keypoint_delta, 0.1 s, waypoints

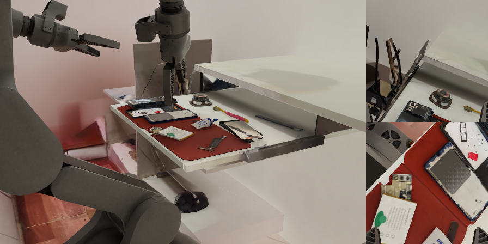R -21 262 1031, 3 94 35, 30 -34 89, 101. L -244 177 1221, 77 33 55, 64 -30 -71, 119. Camera 389, 0 33 95, 100 0 0

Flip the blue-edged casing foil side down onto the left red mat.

R496499528509498494487506494
